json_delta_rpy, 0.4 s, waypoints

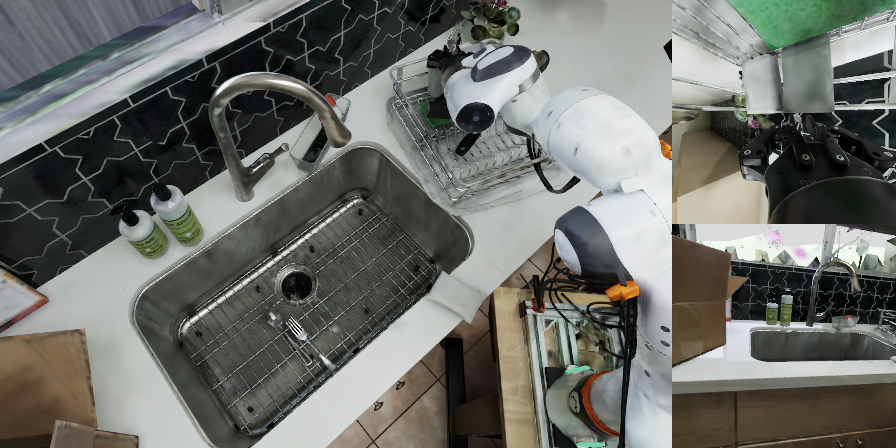R 330 -771 399, 1 -93 -36, 100 0 2, 26. Camera 549 121 1151, 3 -46 -89, -100 -8 1

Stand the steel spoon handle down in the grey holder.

{"arm": {"position": {"x": -1.3, "y": 3.3, "z": 2.5}, "rotation": {"roll": 0.2, "pitch": -0.2, "yaw": 0.0}, "grip": 0.29}}
